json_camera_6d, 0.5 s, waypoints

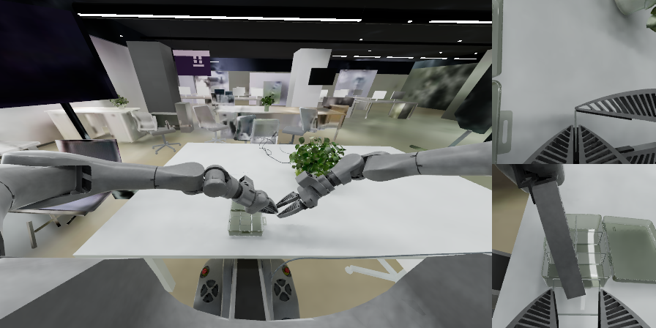R 151 209 618, -72 60 35, 1 -50 87, 44. L 130 209 615, 67 48 57, 72 -60 -35, 1. Base. Camera 601, 2 -87 -50
{"right": {"position": [0.151, 0.209, 0.618], "rotation": [-0.694, -0.629, -0.351, 0.013, -0.499, 0.867], "gripper": 0.044}, "left": {"position": [0.130, 0.209, 0.615], "rotation": [-0.169, -0.646, 0.744, 0.720, -0.597, -0.354], "gripper": 0.001}, "base": [0.000, 0.000, 0.000]}

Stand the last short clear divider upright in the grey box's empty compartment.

{"right": {"position": [0.151, 0.209, 0.618], "rotation": [-0.694, -0.628, -0.351, 0.014, -0.499, 0.867], "gripper": 0.059}, "left": {"position": [0.130, 0.209, 0.615], "rotation": [-0.170, -0.647, 0.744, 0.720, -0.597, -0.354], "gripper": 0.000}, "base": [0.000, 0.000, 0.000]}
